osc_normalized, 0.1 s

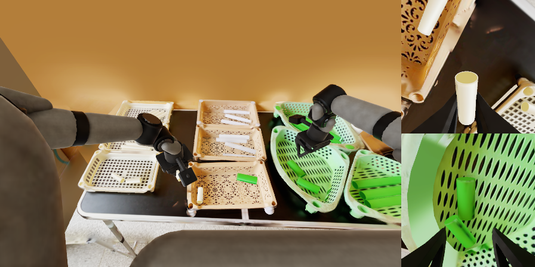R 521 -324 110, 0 0 -100, 40 -92 0, 48. L 444 141 95, 0 -1 -100, -52 86 -1, 18. Base. Camera 64 60 677, 70 0 -72, 0 -100 0

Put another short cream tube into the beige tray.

[-0.003, 0.013, -0.043, 0.005, 0.005, 0.004, -0.09, -0.026, -0.088, 0.003, -0.002, 0.000, -0.018, 0.73, 0.000, 0.000, 0.000]
